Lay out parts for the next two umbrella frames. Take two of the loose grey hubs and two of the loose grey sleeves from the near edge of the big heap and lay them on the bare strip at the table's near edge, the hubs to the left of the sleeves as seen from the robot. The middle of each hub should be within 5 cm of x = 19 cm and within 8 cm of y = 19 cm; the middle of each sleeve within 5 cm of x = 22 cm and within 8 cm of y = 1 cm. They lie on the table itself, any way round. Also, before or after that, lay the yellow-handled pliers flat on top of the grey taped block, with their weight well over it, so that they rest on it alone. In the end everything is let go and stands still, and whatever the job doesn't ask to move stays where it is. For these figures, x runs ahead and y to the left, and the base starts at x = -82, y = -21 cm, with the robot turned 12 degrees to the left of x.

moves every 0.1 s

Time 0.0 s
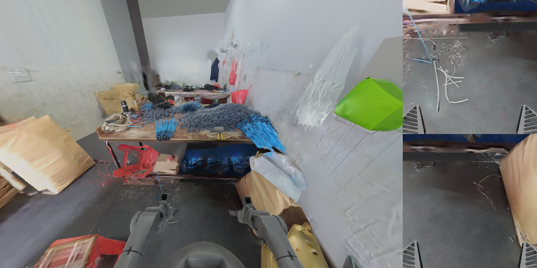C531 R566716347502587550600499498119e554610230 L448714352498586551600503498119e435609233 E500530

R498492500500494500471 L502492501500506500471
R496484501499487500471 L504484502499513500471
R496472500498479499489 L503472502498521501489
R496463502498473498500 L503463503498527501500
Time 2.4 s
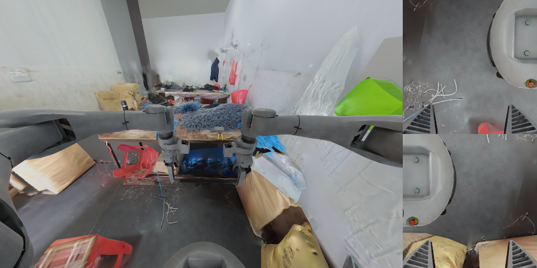C531 R547629351499600499503501600088e610546302 L464629358502600499497499400089e404523309 E500530

R496482506502500498500 L504480508502501503500
R498492503 L502491505
hold
hold
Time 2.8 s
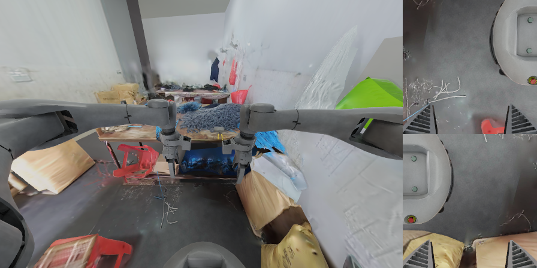C531 R547626352500600501503499600088e608543305 L465626359500600501497501400089e406519310 E500530

hold
B505500499
B510500499
B515500500
B519499500
B521499500
B522499500
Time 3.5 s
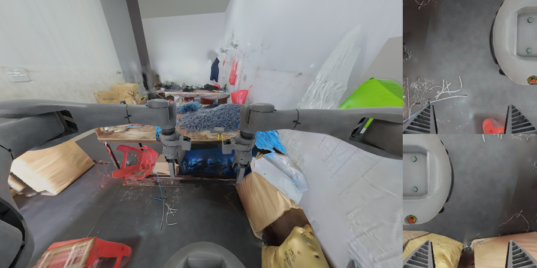C532 R548627351500600501502499600088e610543304 L466627357500600501498501400089e408520307 E500530

B522499500
B522499500
B522498500
B522498500
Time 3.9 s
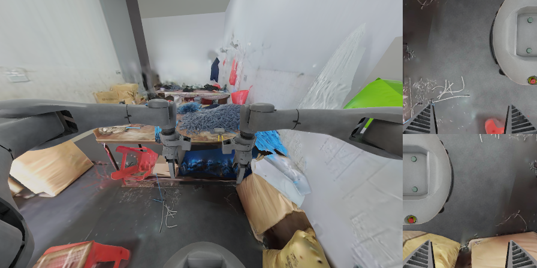C532 R543626352500600501503499600088e605543305 L462626360500600500497500400089e403519310 E500530

B522498500
B522498500
B522497500
B522497500
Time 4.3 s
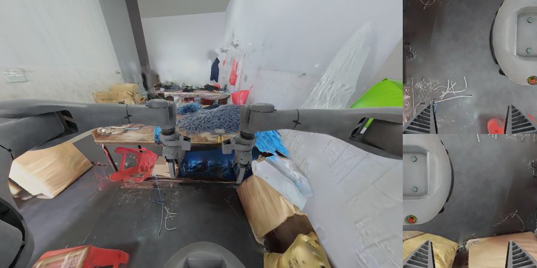C532 R548628351500600501502499600088e610544303 L466628357500600500497500400089e407521308 E500530

B522497500
B522497500
B522497500
B522497500
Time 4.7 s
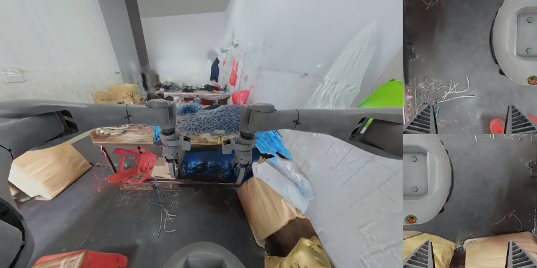C531 R547627354500600501502499600088e609544307 L465627361500600500497500400089e407520311 E500530

B522497500
B523497500
B523498500
B523498500
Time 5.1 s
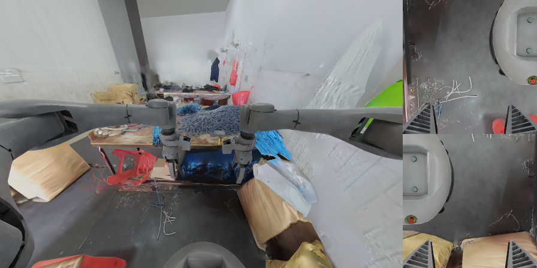C531 R548625353500600501503499600088e609542306 L466626360500600500497500400089e407519311 E500530

B522498500
B522497500
B522497500
B522497500
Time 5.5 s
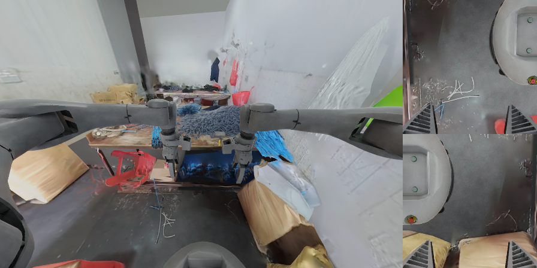C531 R543628353500600501502499600088e605545306 L461628359500600500498500400089e403521309 E500530

B522497500
B522497500
B522497500
B523497500
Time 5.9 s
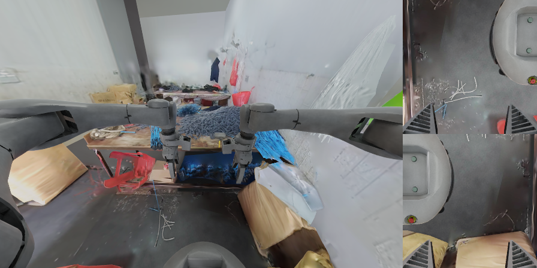C532 R548629351500600501503499600088e610546304 L467630358500600500497500400089e408523309 E500530

B523497500
B523497500
B522497500
B522497500
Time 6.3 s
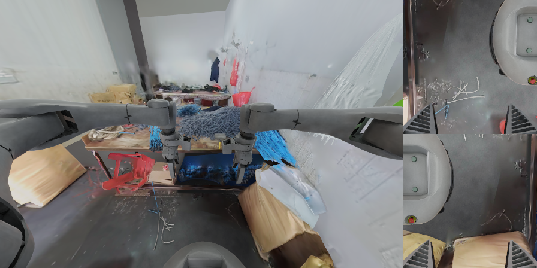C532 R547626352500600501502499600088e609542305 L466626359500600500497500400089e407519309 E500530

B522498500
B522498500
B522498500
B522497500
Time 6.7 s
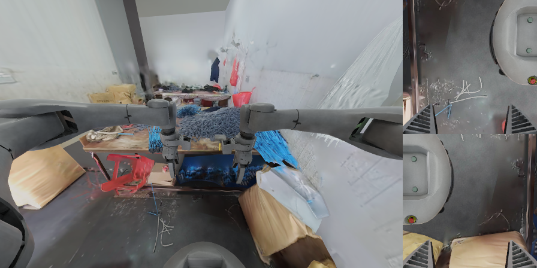C531 R547625352500600501502499600088e610542305 L466625358500600500498500400089e407518308 E500530

B522497500
B522497500
B522497500
B523497500
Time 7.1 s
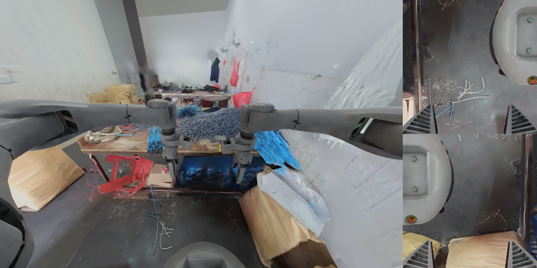C532 R547624352500600501501499600088e609540305 L465624358500600500498500400089e407517308 E500530

B523497500
B523497500
B522497500
B522497500
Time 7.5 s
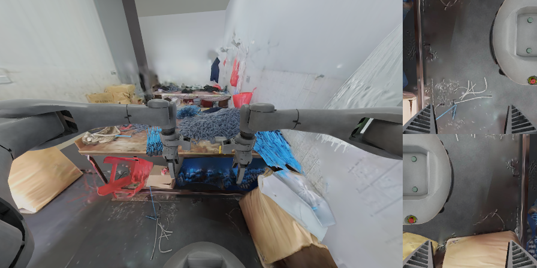C532 R546627352500600501502499600088e608544305 L464627358500600500498500400089e406521309 E500530

B522497500
B522498500
B522498500
B522498500
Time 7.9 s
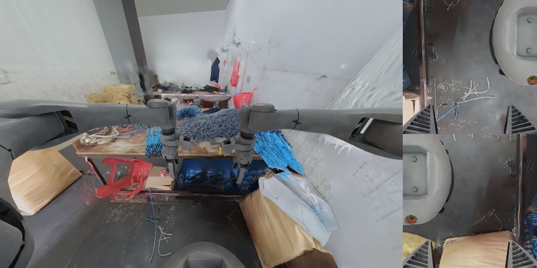C532 R545627351500600501503499600088e606544303 L463627358500600500497500400089e404520308 E500530

B522497500
B522497500
B522497500
B523497500
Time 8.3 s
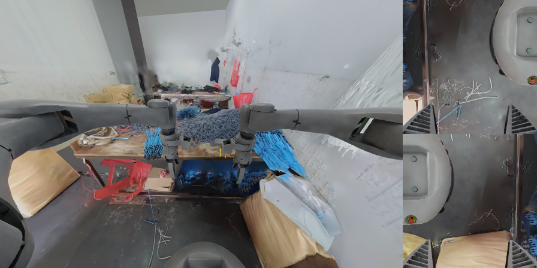C532 R546627351500600501503499600088e608544303 L465627359500600500496500400089e406520309 E500530

B523497500
B523497500
B522497500
B522497500
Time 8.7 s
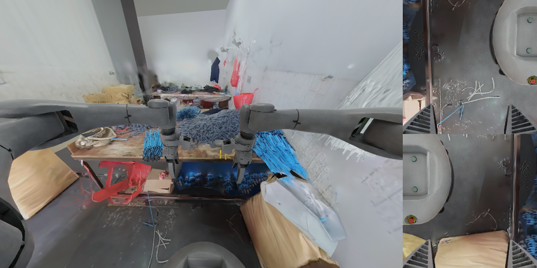C532 R547626349500600501503499600088e609543302 L466626356500600500497500400089e407519307 E500530

B522497500
B522497500
B522497500
B522498500
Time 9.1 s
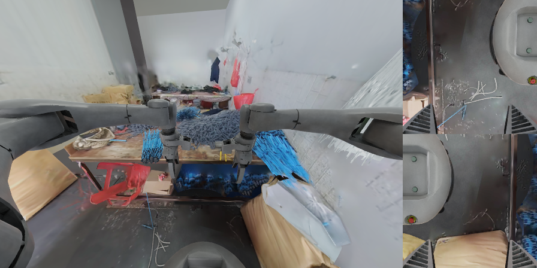C532 R545625353500600501503499600088e606542305 L463625360500600500497500400089e404518310 E500530

B522498500
B522498500
B523497500
B523497500
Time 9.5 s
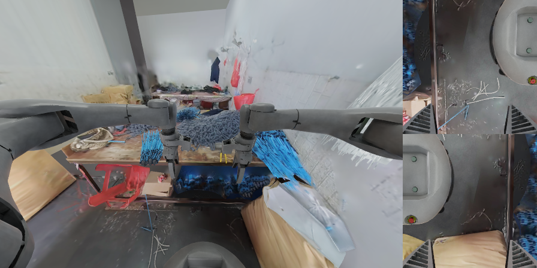C532 R547626351500600501503499600088e609543303 L466626357500600500497500400089e407519308 E500530

B523497500
B522497500
B522497500
B522497500
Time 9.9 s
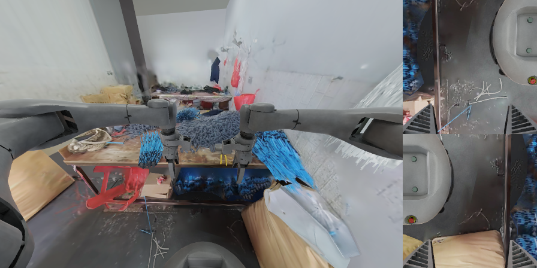C531 R548626351500600501503499600088e610543304 L467626359500600500497500400089e408519309 E500530

B522497500
B522497500
B522497500
B522497500
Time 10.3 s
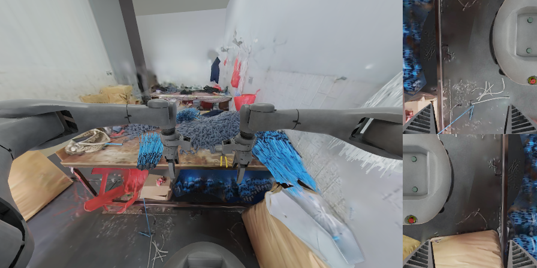C532 R550627353500600501503499600088e611544305 L468627360500600500497500400089e409520310 E500530

B522497500
B523498500
B523498500
B523498500
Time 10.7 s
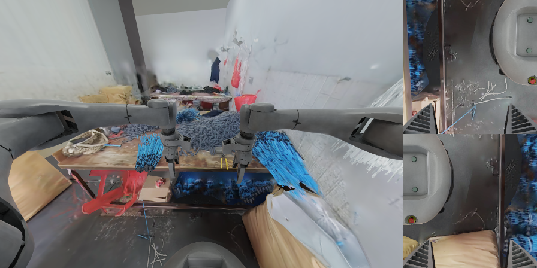C532 R549626352500600501501499600088e612543305 L467626357500600500499500400089e409520307 E500530

B522497500
B522497500
B522497500
B522497500
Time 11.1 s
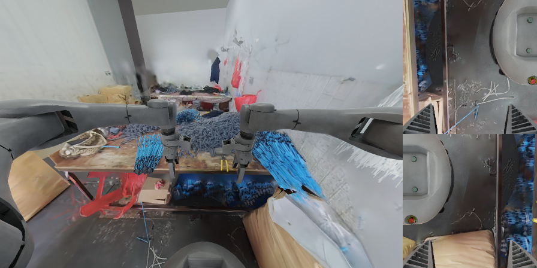C532 R547625352500600501503499600088e609542304 L465626359500600500497500400089e406519310 E500530

B522497500
B522497500
B522497500
B522497500
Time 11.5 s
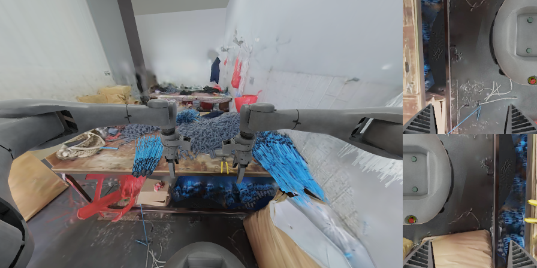C531 R546627352500600501502499600088e608543304 L464627359500600500497500400089e405520309 E500530

B522497500
B523497500
B523498500
B523498500
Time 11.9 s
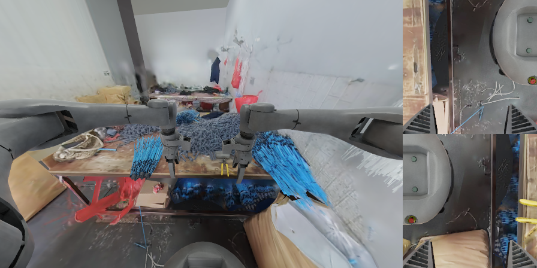C531 R547626352500600501503499600088e609543305 L465626359500600500497500400089e406519310 E500530

B522498500
B522497500
B522497500
B522497500
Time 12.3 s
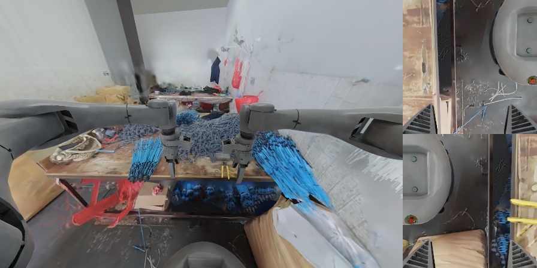C531 R547624354500600501502499600088e609540307 L465624360500600500498500400089e407517310 E500530

B522497500
B522497500
B522497500
B522497500
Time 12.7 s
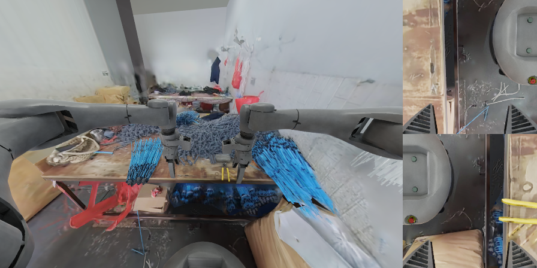C531 R548623352500600501503499600088e609540305 L466623359500600500497500400089e407517310 E500530

B523497500
B523497500
B523497500
B522497500
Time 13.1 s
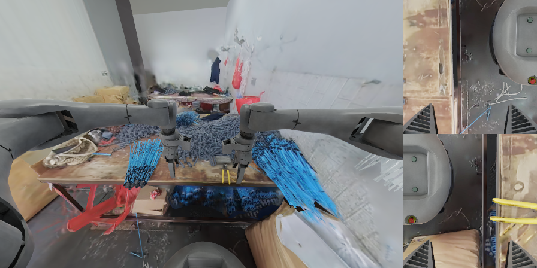C532 R542629353500600501501499600088e605545307 L460629359500600500499500400089e403522308 E500530

B522498500
B522498500
B522498500
B522497500
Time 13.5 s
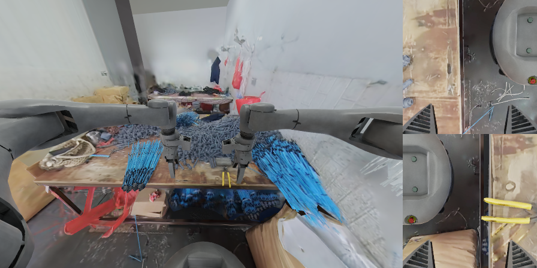C532 R545622352500600501502499600088e607539305 L463622358500600500498500400089e405515309 E500530

B522497500
B522497500
B522497500
B522497500
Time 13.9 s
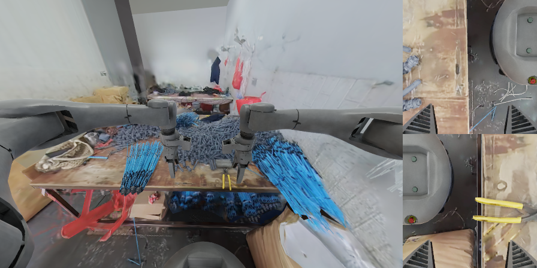C532 R546625352500600501503499600088e607542304 L464625359500600500496500400089e405518310 E500530

B523497500
B523497500
B523497500
B522497500
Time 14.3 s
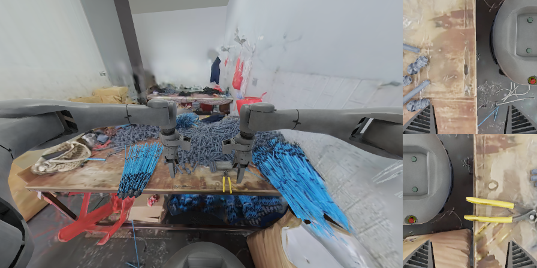C531 R549625356500600501503499600088e610541308 L467625363500600500496500400089e408518314 E500530

B522497500
B522497500
B522498500
B522498500
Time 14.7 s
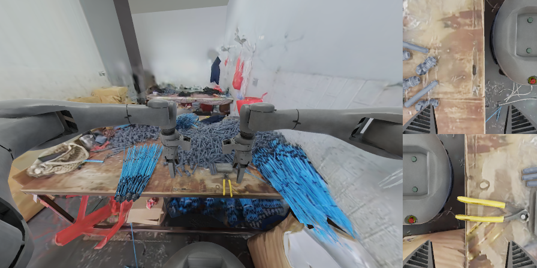C532 R547627351500600501502499600088e609544304 L465627358500600500497500400089e406521308 E500530

B522498500
B522497500
B522497500
B523497500
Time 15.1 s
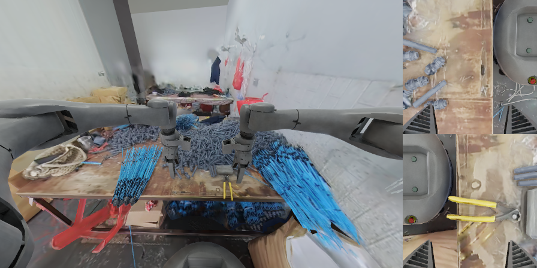C532 R548626348500600501503499600088e610543301 L467626355500600500497500400089e408520305 E500530

B523497500
B523497500
B522497500
B522497500
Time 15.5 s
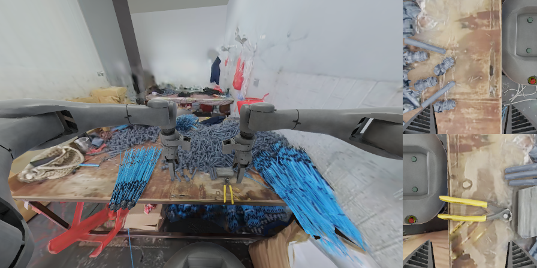C532 R546627352500600501503499600088e608544304 L465627359500600500497500400089e406521310 E500530

B522497500
B522497500
B522497500
B522498500
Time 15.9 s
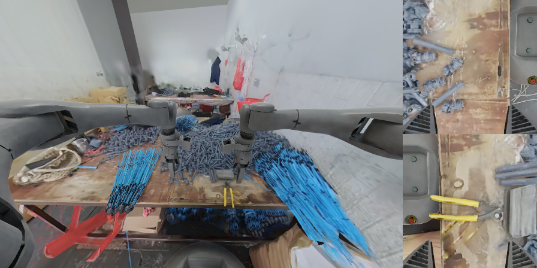C531 R549627353500600501503499600088e611543305 L468627360500600500496500400089e409520311 E500530

B522498500
B522498500
B522497500
B523497500
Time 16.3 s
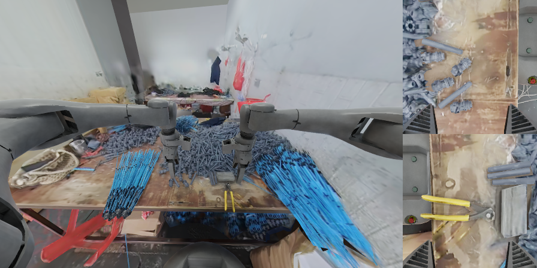C531 R543627352500600501502499600088e605544305 L461627359500600500498500400089e403520309 E500530

B523497500
B518497500
B513498500
B508498500
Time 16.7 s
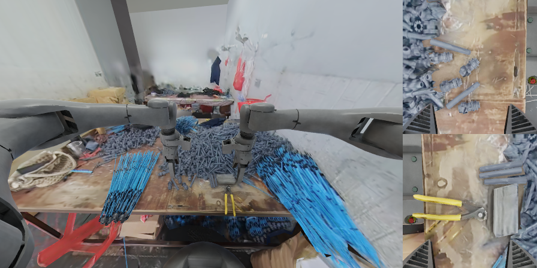C531 R548626354500600501502499600088e610543307 L466626360500600500498500400089e408519310 E500530

hold
hold
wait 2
R497509496500485499500
R495519493500471499500
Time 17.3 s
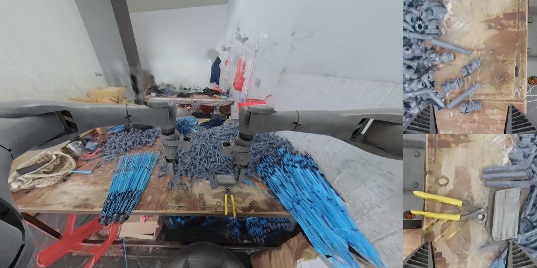C531 R547629353500600501488499599088e611543306 L466626360500600500498500400089e408519310 E500530

R494522490500465500495
R495522491500465500495e510490492
R495523490500466500494e507487495
R493516496501466501500
